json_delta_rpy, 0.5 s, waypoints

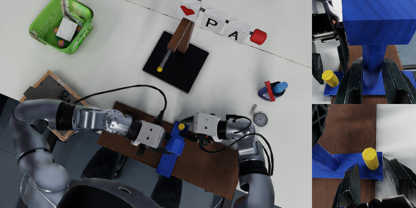R 244 -76 31, -22 81 -54, 97 25 -2, 34. L 181 -64 82, 0 -93 -37, -100 0 0, 20. Camera 133 -37 833, 18 7 -98, 37 -93 0

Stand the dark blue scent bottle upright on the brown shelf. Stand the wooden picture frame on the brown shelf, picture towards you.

{"right": {"position": {"x": 9.8, "y": -26.5, "z": 20.4}, "rotation": {"roll": 0.4, "pitch": -0.6, "yaw": -0.7}, "grip": 0.43}, "left": {"grip": 0.00}}
